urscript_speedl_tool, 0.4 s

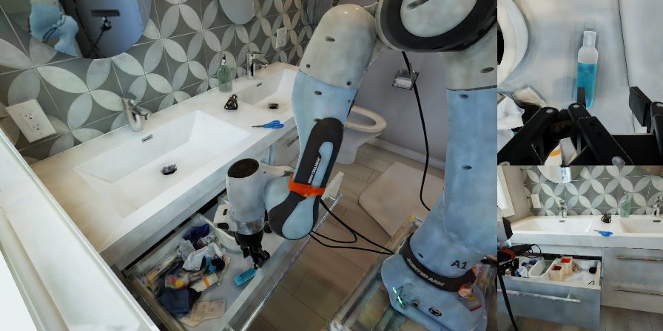R 9 677 373, 7 100 -7, 61 -9 -78, 44. Camera 520, 0 64 77, 100 0 0

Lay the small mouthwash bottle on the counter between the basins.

speedl(in_tool([-0.004, 0.001, 0.019, -0.01, 0.02, -0.05]), a=5)
rq_move(120)
